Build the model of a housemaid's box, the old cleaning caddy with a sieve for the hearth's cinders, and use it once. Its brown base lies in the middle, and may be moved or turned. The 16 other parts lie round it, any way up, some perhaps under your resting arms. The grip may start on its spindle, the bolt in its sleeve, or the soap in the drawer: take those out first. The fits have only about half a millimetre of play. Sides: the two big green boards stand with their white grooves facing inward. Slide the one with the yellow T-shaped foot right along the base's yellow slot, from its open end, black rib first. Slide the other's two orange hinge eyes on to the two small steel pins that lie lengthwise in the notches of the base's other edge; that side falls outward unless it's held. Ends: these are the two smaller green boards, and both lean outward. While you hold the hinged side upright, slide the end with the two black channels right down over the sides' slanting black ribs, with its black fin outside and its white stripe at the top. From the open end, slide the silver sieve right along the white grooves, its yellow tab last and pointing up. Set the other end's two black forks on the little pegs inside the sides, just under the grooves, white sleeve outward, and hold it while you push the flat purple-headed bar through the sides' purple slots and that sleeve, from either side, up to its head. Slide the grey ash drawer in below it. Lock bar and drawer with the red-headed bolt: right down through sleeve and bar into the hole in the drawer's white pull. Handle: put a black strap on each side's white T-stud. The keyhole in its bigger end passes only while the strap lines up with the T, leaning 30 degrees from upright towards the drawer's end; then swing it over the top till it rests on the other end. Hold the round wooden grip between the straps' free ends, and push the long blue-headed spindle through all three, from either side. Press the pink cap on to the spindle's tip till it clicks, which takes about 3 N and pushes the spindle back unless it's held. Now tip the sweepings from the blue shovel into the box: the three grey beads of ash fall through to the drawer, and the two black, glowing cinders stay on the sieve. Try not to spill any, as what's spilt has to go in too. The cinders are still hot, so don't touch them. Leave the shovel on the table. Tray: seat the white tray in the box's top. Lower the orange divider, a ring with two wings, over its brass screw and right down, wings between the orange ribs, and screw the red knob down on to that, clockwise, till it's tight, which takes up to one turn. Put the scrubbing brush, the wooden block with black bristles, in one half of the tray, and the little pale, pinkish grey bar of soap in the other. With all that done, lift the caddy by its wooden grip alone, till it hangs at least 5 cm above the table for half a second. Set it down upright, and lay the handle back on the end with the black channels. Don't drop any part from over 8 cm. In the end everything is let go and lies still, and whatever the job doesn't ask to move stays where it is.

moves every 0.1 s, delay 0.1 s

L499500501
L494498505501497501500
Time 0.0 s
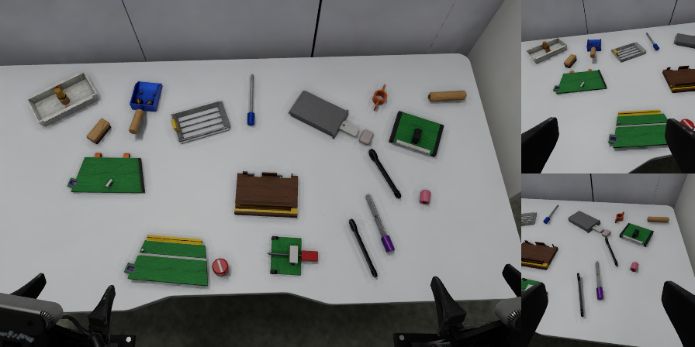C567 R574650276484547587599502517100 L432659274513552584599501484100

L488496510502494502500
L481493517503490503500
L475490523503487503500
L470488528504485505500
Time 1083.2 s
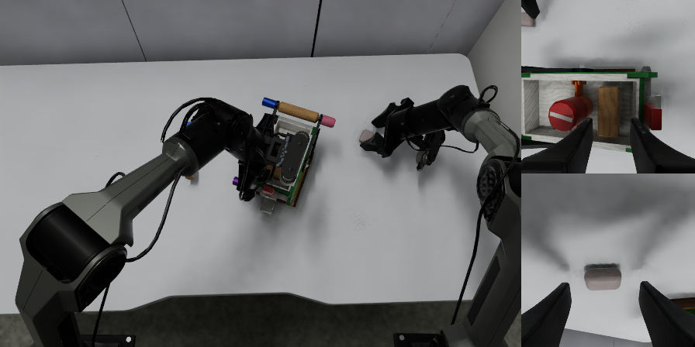C567 R560709362455586523452499412059 L505684332531595509466519408034

R500510504
R499510504
R499510504
R500509504
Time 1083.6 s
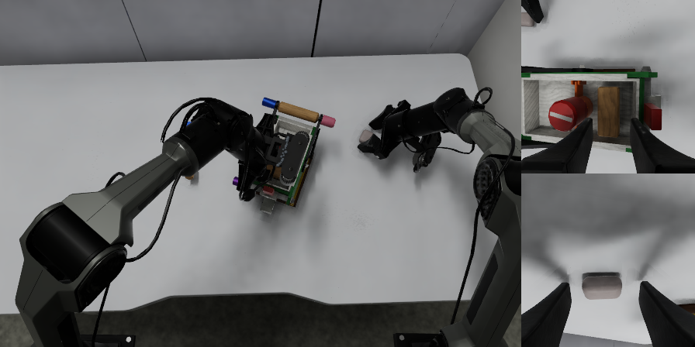C567 R560711362455586523452498412059 L505684332531595509466519408034

R501507504
R501504504
R502504503
R502504503
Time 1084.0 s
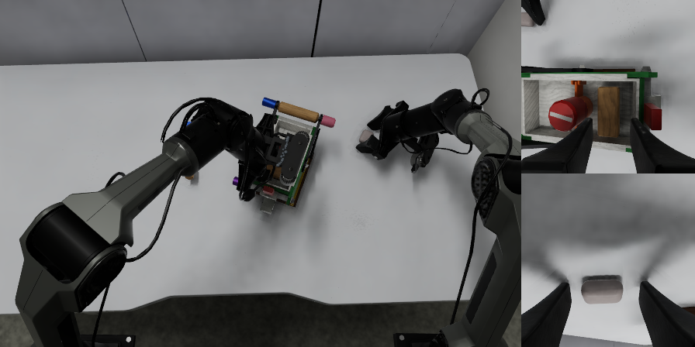C567 R559712363455586523453499412059 L505684332531595509466519408034

R502504503
R502504503
R502504503
R502504503
R502504502
R501503501
R501503500
R501503499
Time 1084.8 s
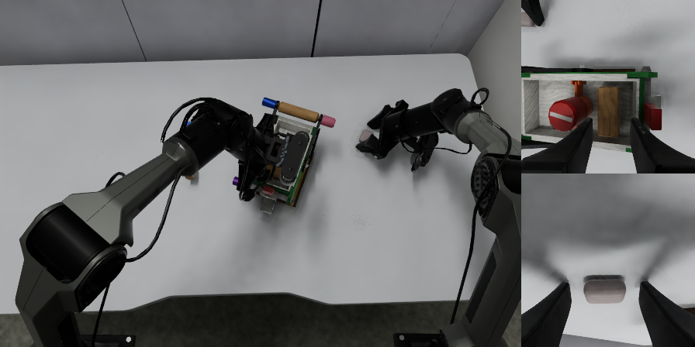C567 R559712363455586524453500412059 L505684332531595509466519408034

R501503499
R501503499
R501503499
R501503499
R501503499
R501503499
R500503499
R501503499499499499460
R500502499499499499460
R500502498499499500460
R500502497499499500468
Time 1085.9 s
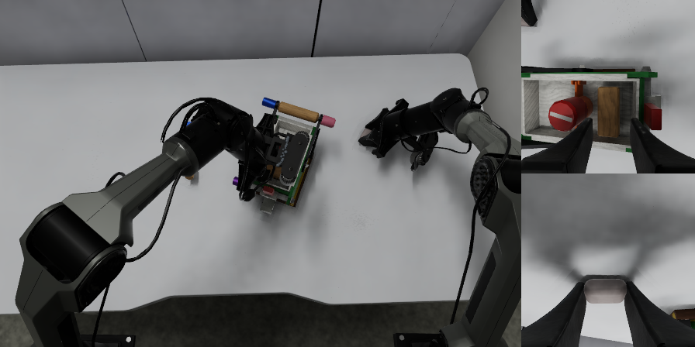C567 R559712364455586525453501412033 L505684332531595509466519408034

R500502497499499500468
R501502497499499499468
R501502497
R500502497
R500502497
R500502497
R500502497
R500502497
R500502497
R500502498
R500502498
R500502498
R500502498
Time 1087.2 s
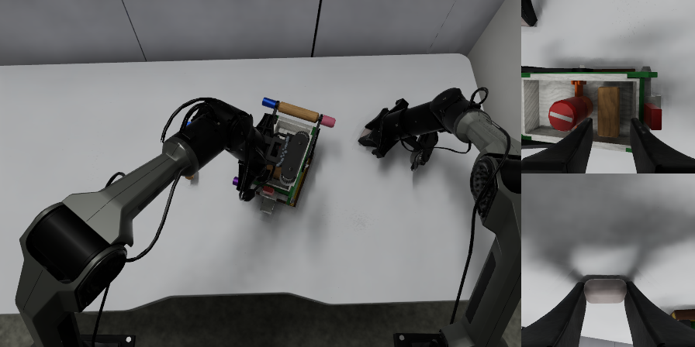C567 R559712364456586525453501412033 L505684332531595509466519408034

R500502498
R500502498
R500488498 L495481504501497500500
R500473498 L490462508503495501500
R500460499 L483466515505490501500
R498447503501500502490 L477479520506487501500
R497441508503501503490 L475495523506485501500
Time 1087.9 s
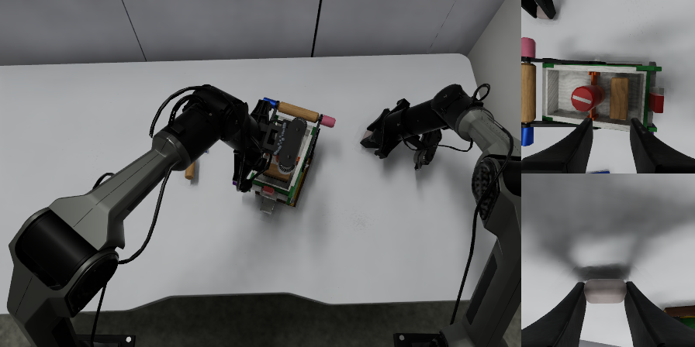C567 R560709362457588521454499411033 L502674335530595514472523407034

R497439506504500502490 L474501524507485501500
R497439503504499501490 L473503522507485501500
R497439501503498500490 L473502522508486500500
R497451501503498501490 L481502516506490500500
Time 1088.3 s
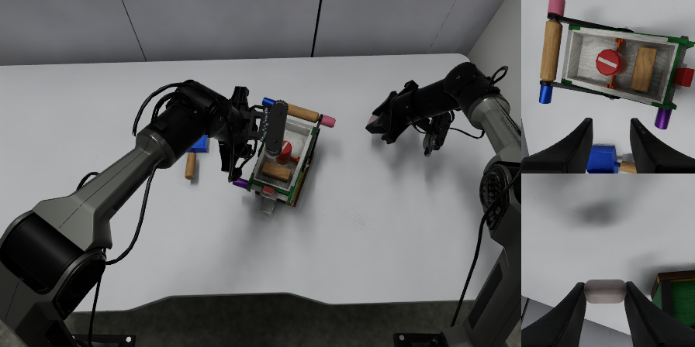C567 R560694363457588521455500410033 L494673342525593525486529405034

R495458498505493499490 L477501518507488499500
R493461497507488496490 L471500521509486499500
R493466497507488496490 L474500518508487499500
R492471498509486495490 L470498520510486499500
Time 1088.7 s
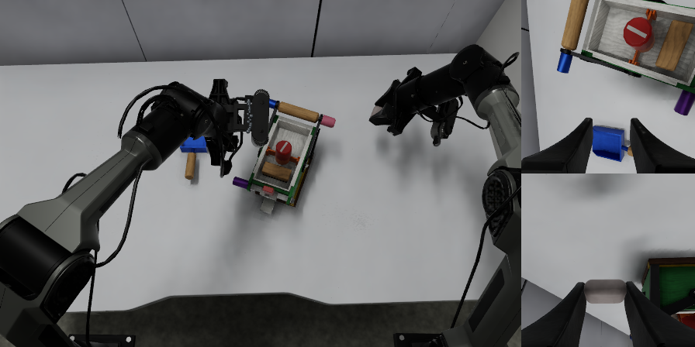C567 R559685362458589519463503407033 L486673348521591536500537407034

R492476497510484495490 L467497521511486498500
R493479498509486496490 L472497517509488498500
R493481499509485496490 L469495518510488497500
R492482499509484495490 L466494518512487496500
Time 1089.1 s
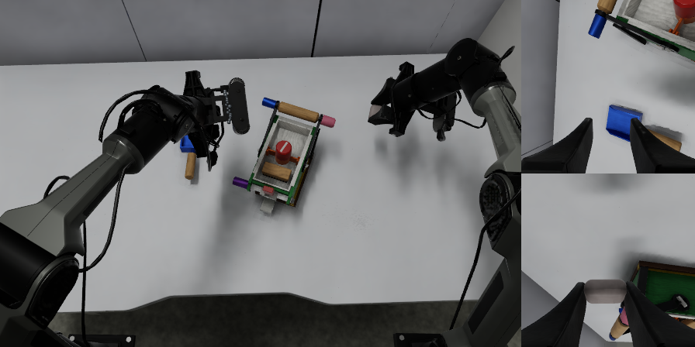C567 R557683361460590518478510403033 L476671354516586548513546412034

R493483500509486496490 L472495514510489496500
R492484499509485496490 L469494514512489495500
R492485499510483496490 L467492513513488494500
R493484500509486497490 L473494510511491495500
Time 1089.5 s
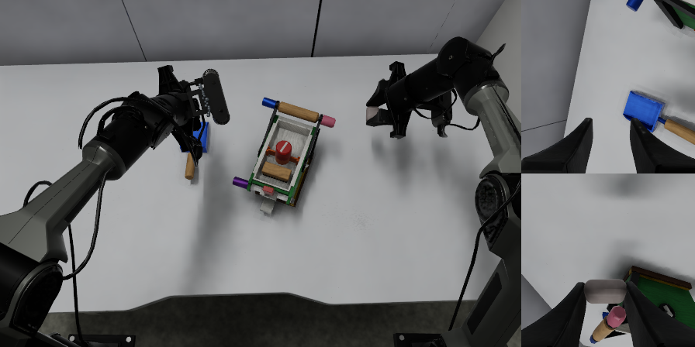C567 R555683360463591517496516401033 L466669358513579560527555421034

R493484499509484496490 L471492508512491493500
R493485499509482495490 L467491506514491490500
R491485498510479494490 L465490500515492486500
R491485498511478494490 L466490494516493483500
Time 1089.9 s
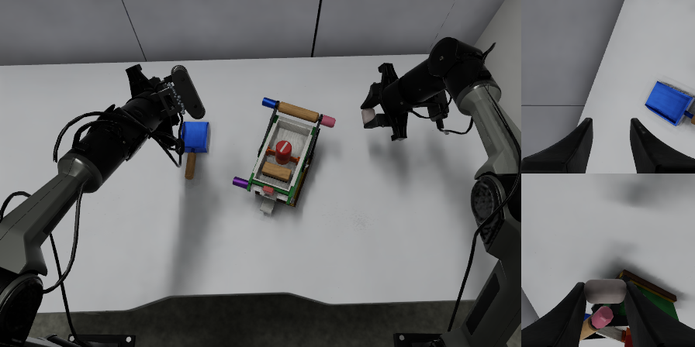C567 R553683359465593515515522404033 L455666361511569572540563434034

R491485498511477494490 L475495483512497480500
R491485499511477494490 L483499475510501478500
R491486499510477494490 L493505466504504477500
R491485499510478494490 L500509460500506476500
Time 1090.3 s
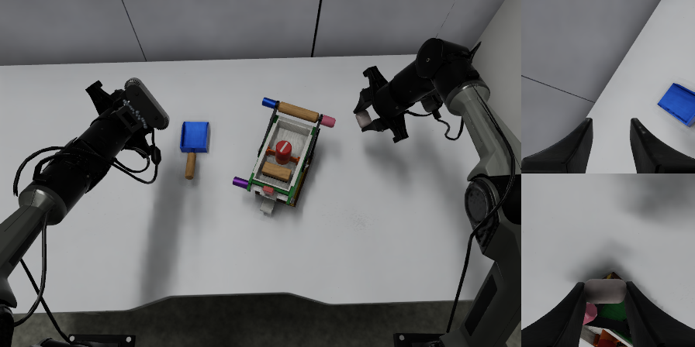C567 R551684358469594514541527413033 L445664355519555581557561445034

R494484500508485496490 L505509469498506483500
R494485500508485497490 L509512468495507484500
R494484500508484497490 L510514465493506484500
R494484500508486498490 L509514467493505485500
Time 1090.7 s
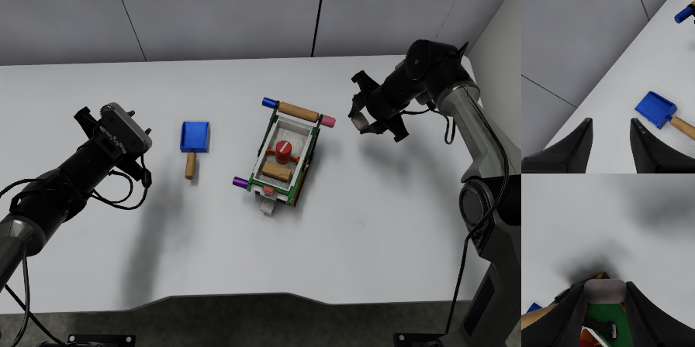C567 R549684357472595513558528424033 L446666345533551579565549441034

R494484500508485497490 L511516464491506485500
R494484500508484497490 L512517461490506485500
R494485500507485497490 L512516464490506486500
R494485500507484497490 L513517462489506487500
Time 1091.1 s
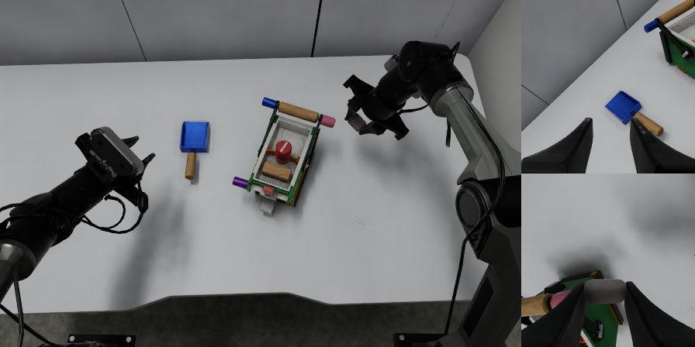C567 R547684356474596513572528436033 L448670334545551573568534435034

R493484500507483496490 L514517460488506486500
R494484501507485497490 L513515463488505488500
R494484501507486497490 L513515464488505488500
R494485501507487498490 L512514467488504489500
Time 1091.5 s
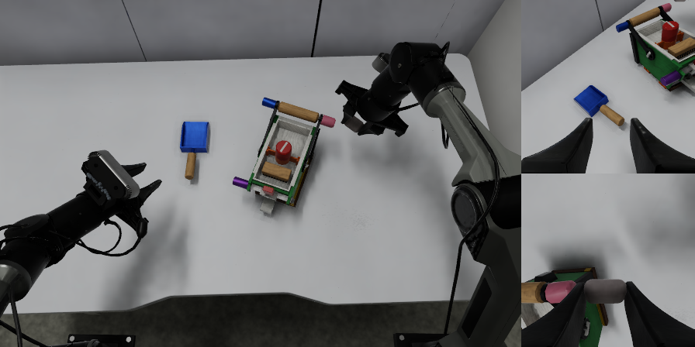C567 R546684355477597513583526451033 L451674323555552565568517429034

R495485501506488498490 L511513468489504490500
R495485501506489499490 L510511472490503492500
R496484501505493500490 L508508480493503494500
R495484502506489499490 L506506488495502496500
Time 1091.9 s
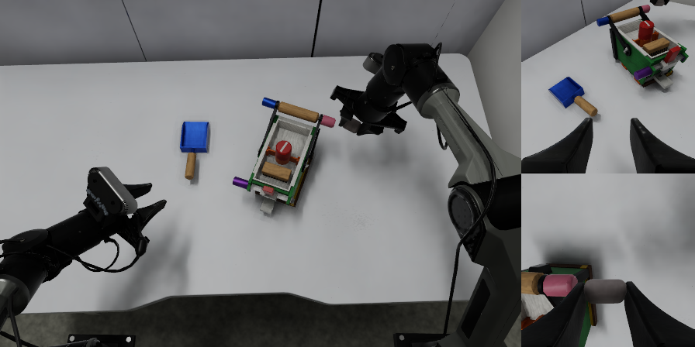C567 R545684355479597513590524462033 L454676315562553558567504426034

R493484501507484497490 L504504492497501497500
R492484500508479496490 L503504494498501498500
R491483500508477495490 L503504494498501498500
R492483500508476495490 L503503494
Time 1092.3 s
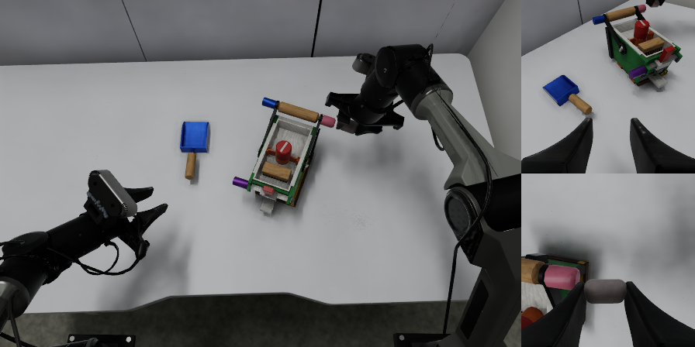C567 R543685354482598512596521480033 L454677314563553557566502425034

R492482501508476495490 L503503494
R492482501508476495490 L503504495
R491482501508477495490 L503504495
R491483501508477495490 L503504495
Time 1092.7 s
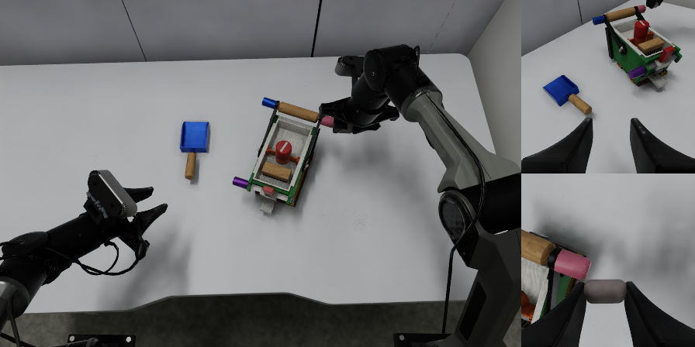C567 R541684354486598513599514507033 L454677314563553557566502425034

R491482501508477495490 L503504495
R494482501506484497490 L503504494
R496483502505492500490 L503504494
R498483502504497502490 L503503496
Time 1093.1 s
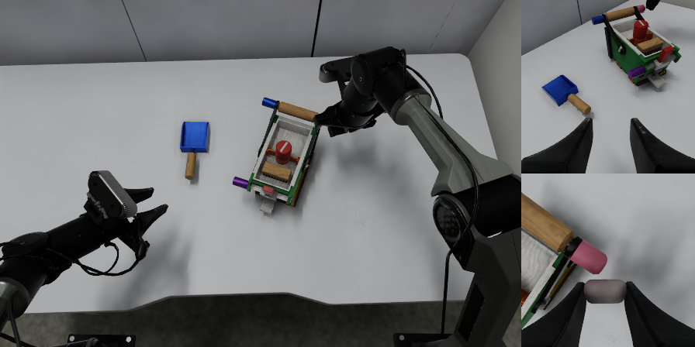C567 R539684353489599513595507529033 L455677314563553557566502425034

R498483503504499502490 L502502497
R498483502503500502490 L502502497
R498484502503500502490 L502502497
R498484502503500503490 L502502497
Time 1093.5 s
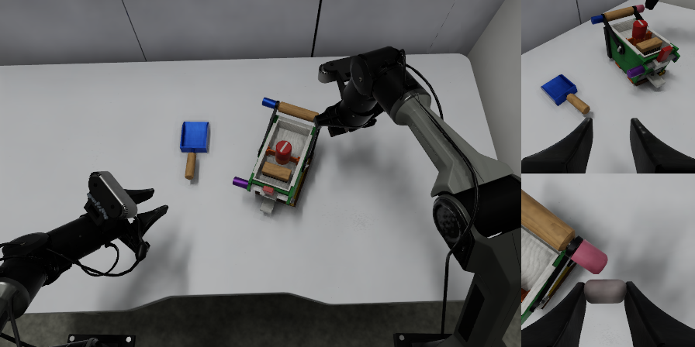C567 R539684353489598514595506531033 L455677313563553557566502425034

R498484502503500503490 L502502497
R498484502503500503490 L502502497
R498484502503500503490 L502502497
R498484502503500503490 L501502498
R498484502503500503490 L500502499
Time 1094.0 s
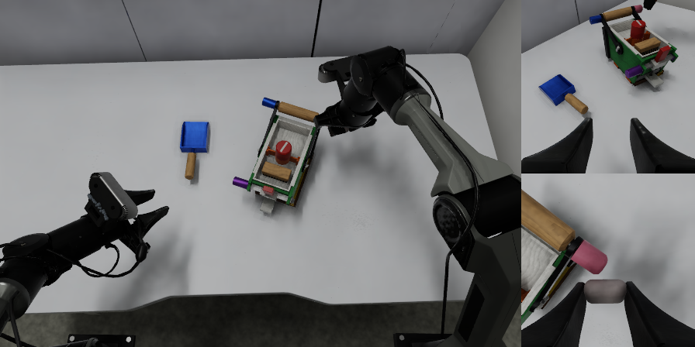C567 R539684353489598514595506531033 L455677313564553556566501425034

R498487502503500502490
R498491501
R499496500
R499498500
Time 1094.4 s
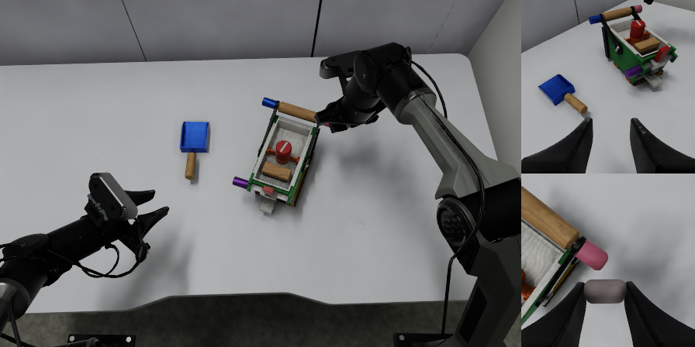C567 R539680353489598516595506532033 L455677313564553556566501425034

hold
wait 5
R497499500501493498490
R495498499502486495490
R493498499503480493490
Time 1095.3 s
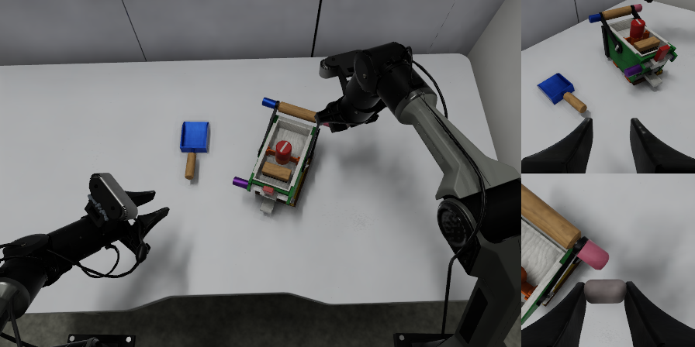C567 R539680353488598516594506534033 L455678313564553556566500425034

R493498498504477492490
R494499499504476491490
R495498499504476490490
R495498499504476490490
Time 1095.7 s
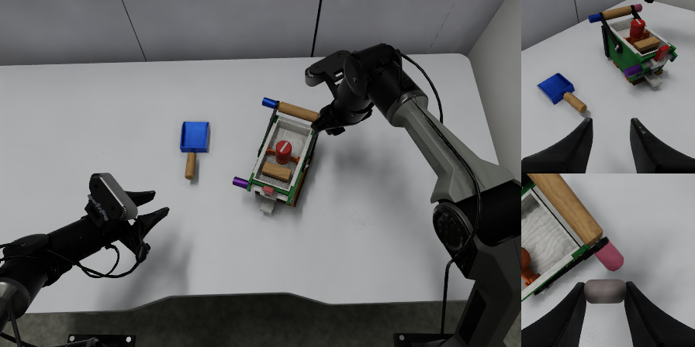C567 R536679353490598517583498556033 L455678313564553556566500425034

R494498499504476490490
R494497499504476490490
R494497499504476490490
R494497500503476490490
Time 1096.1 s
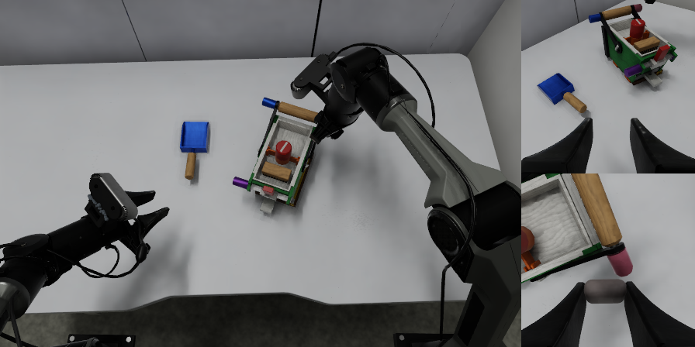C567 R533678352494598519565489575033 L455678313564553556566500425034

R495497500503476489490
R494496500503476489490
R494497499503477489490
R494497499503477489490
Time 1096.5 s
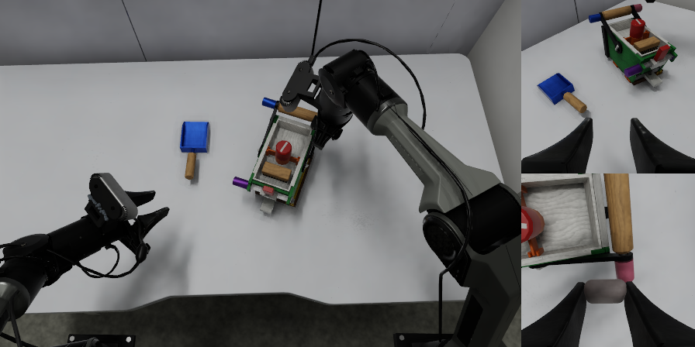C567 R531677352498598521542482589033 L455678313564553556566500425034

R494497500503477489490
R494497500503476489490
R493496500503476489490
R493496500503476489490
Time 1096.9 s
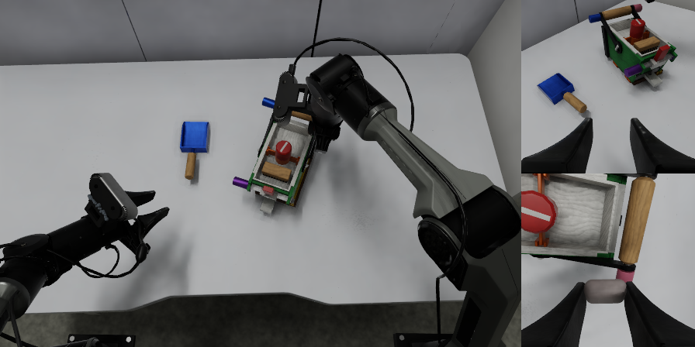C567 R528676351502597523516476596033 L455678313564553556566500425034

R493495500503477489490
R493494500503477488490
R493494500503477488490
R493494500503477488490
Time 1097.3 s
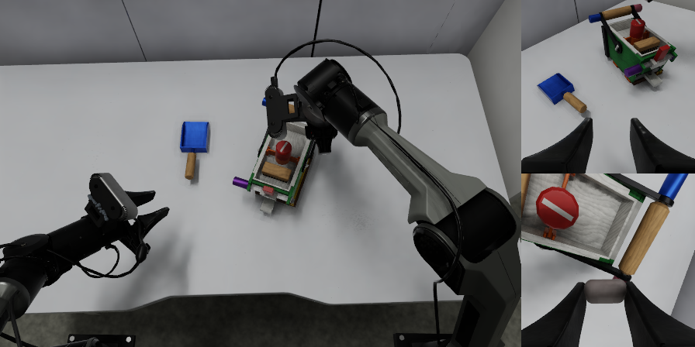C567 R526675351506596527489474596033 L455678313564553556566500425034

R493494499503477488490
R493493499503477488490
R492493499502477488490
R492494499502478487490
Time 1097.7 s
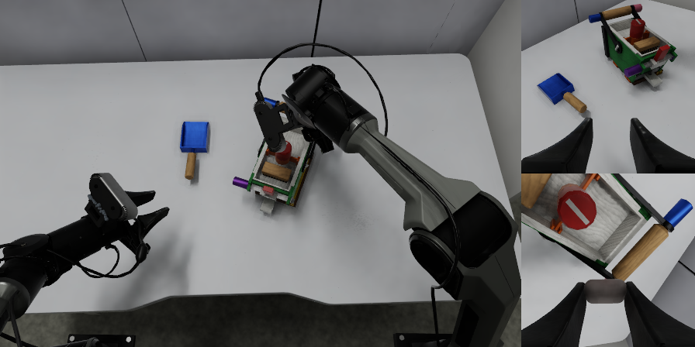C567 R523673350509595531462474589033 L455678313564553556566500425034

R492494499502478487490
R492495499502478487490
R493495499502478487490
R492494499502478486490
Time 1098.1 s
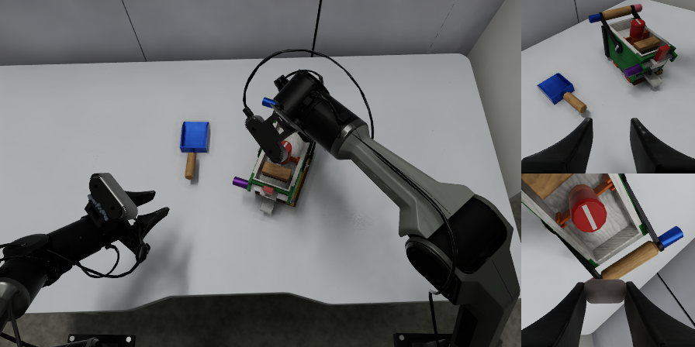C567 R519671350511593536439478576033 L455678313564553556566500425034

R492494499503478486490
R492494499503478486490
R492494499502478486490
R492498500502478485490
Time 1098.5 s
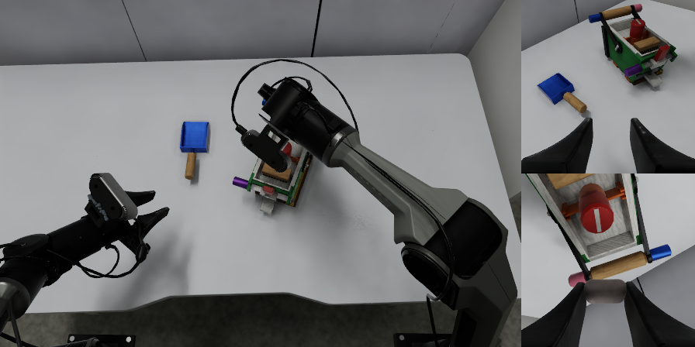C567 R516669349514590541420486558033 L455678313564553556566500425034

R492501501502478485490
R495515507502483488490
R500527511501488491490
R501533513501492494490
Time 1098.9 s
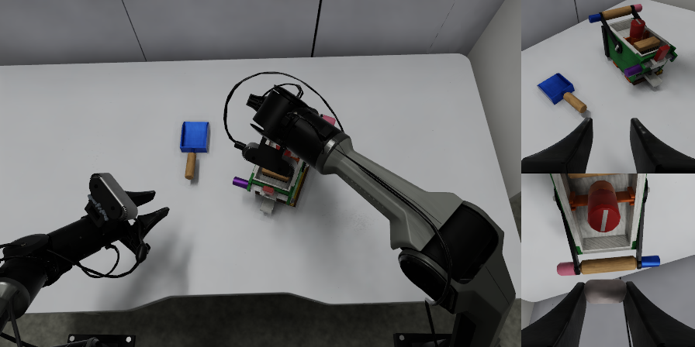C567 R514669349516588545408496540033 L455678313564553556566500425034

R502533513501495495490
R503523510501497496490
R504520508501498497490
R503518506
